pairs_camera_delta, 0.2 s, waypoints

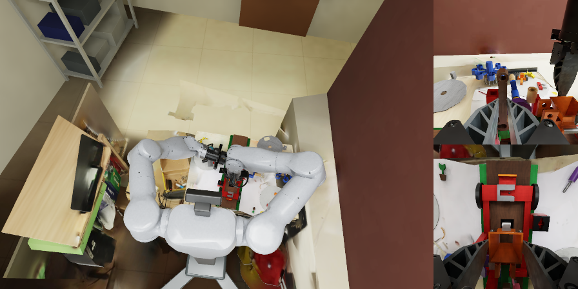R 83 180 1298, -1 49 87, -98 -18 9, 36. L 88 93 1331, 94 31 13, -21 85 -47, 9. Camera 1355, 2 -48 -88

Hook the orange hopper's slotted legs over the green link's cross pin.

R: position x=+0 y=+0 z=+0 rotation rx=-0.1 ry=+0.4 rz=+0.3 grip=-36 | L: position x=+3 y=-8 z=+3 rotation rx=+0.0 ry=+0.0 rz=-0.4 grip=-9
